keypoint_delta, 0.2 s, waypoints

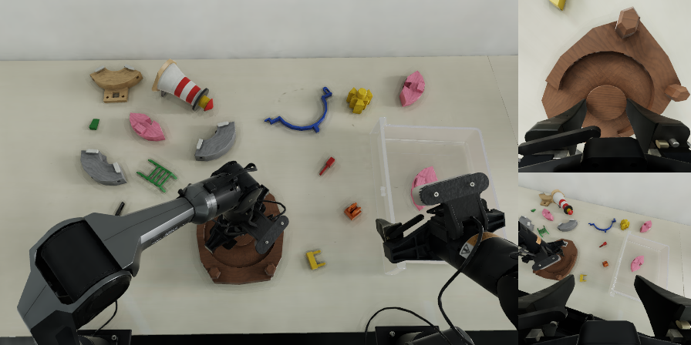R 232 551 181, -17 79 59, 96 -1 28, 98. L -41 784 231, -3 100 -2, -66 -3 -75, 63. Camera 834, 0 91 42, 100 0 0

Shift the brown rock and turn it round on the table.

R500500500 L505499500509503517501499492
